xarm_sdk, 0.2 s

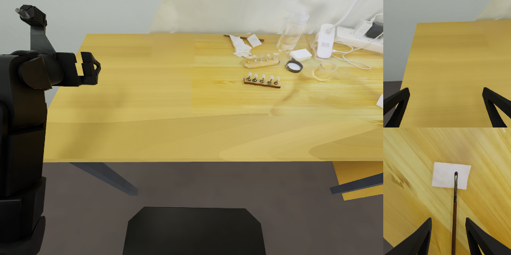R 500 -588 44, 16 22 -96, 78 -62 -1, 45. L 563 310 95, 82 0 -58, 0 -100 0, 99. Base. Camera 221 24 386, 51 0 -86, 1 -100 1
right.set_servo_cartesian([499.8, -588.5, 44.3, -179.3, -15.6, 51.4])
right.set_gripper_position(379)
left.set_servo_cartesian([563.1, 309.9, 95.4, -179.6, -54.9, -0.6])
left.set_gripper_position(842)
base.move(0.0, 0.0, 0.0)

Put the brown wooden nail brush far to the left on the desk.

right.set_servo_cartesian([497.3, -597.2, 43.5, -179.5, -15.1, 50.4])
right.set_gripper_position(390)
left.set_servo_cartesian([563.2, 309.9, 95.5, -179.6, -55.0, -0.6])
